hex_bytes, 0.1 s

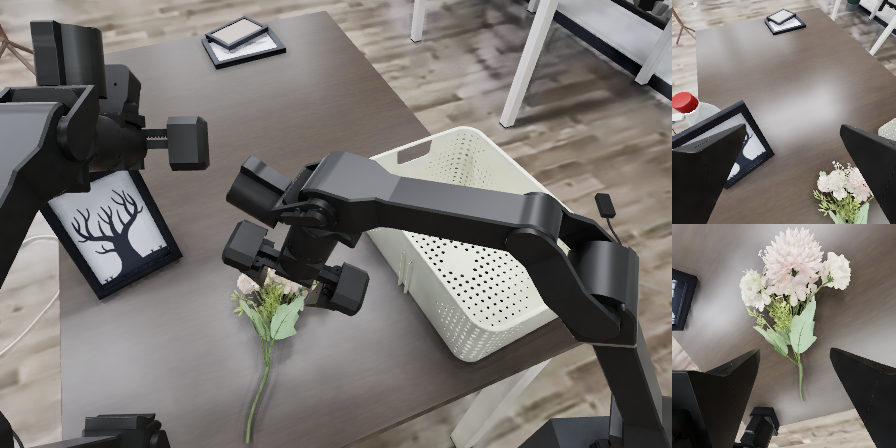R -75 556 342, -30 95 10, 91 32 -26, 66. L -248 395 465, -1 67 75, 100 0 2, 86. Camera 682, -1 77 64, 100 1 0

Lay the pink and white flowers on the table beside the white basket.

done
